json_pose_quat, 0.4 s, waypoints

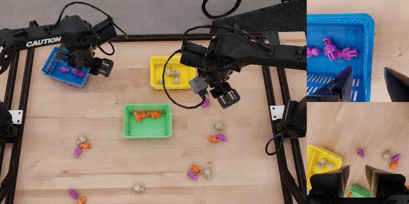R 110 -203 138, 7 -1 -100, -89 -45 -6, 29. L 211 204 66, 4 13 -99, -33 -94 -14, 29. Camera -271 -28 1006, 36 0 -93, -2 -100 -1
{"right": {"position": [0.110, -0.203, 0.138], "rotation": [0.015, -0.852, 0.522, -0.035], "gripper": 0.029}, "left": {"position": [0.211, 0.204, 0.066], "rotation": [0.069, -0.984, 0.167, -0.007], "gripper": 0.029}}

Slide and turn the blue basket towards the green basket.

{"right": {"rotation": [0.014, -0.852, 0.523, -0.035], "gripper": 0.030}, "left": {"position": [0.212, 0.206, 0.050], "rotation": [0.068, -0.983, 0.172, -0.007], "gripper": 0.030}}
